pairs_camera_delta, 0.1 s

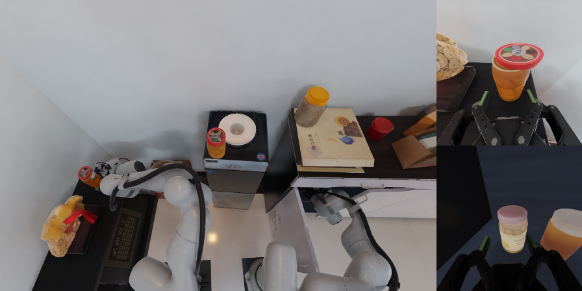R 557 199 1306, -33 -67 66, 94 -31 15, 86. L -685 206 1104, -86 29 41, -6 -87 49, 86. Camera 1305, -4 -51 -86

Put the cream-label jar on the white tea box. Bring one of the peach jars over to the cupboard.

R: position x=+6 y=-13 z=+20 rotation rx=+0.6 ry=+1.0 rz=+1.7 | L: position x=-17 y=-3 z=+9 rotation rx=-1.5 ry=-0.4 rz=+1.3
